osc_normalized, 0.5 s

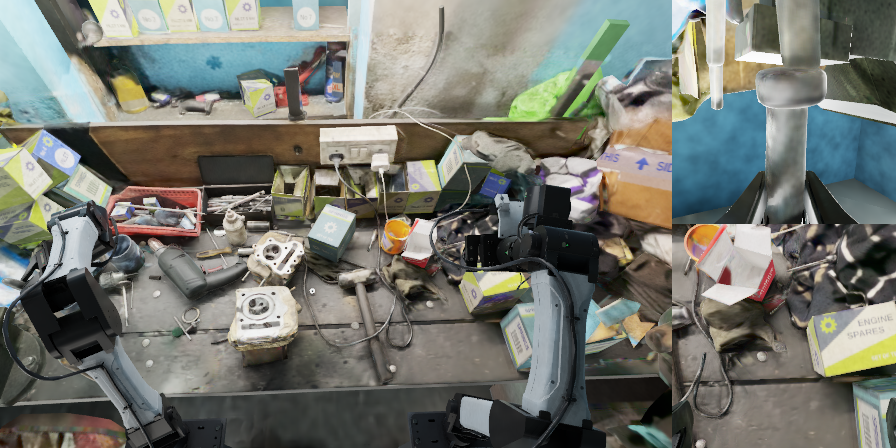R 276 -352 306, 49 1 -87, -1 -100 -1, 98. L 277 610 206, -43 86 -29, -88 -47 -9, 19. Camera -98 -24 965, 57 -3 -82, -3 -100 1

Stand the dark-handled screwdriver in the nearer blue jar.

[0.000, 0.000, 0.000, 0.000, 0.000, 0.000, -1.00, 0.024, -0.007, -0.063, 0.008, 0.008, -0.013, 1.00]
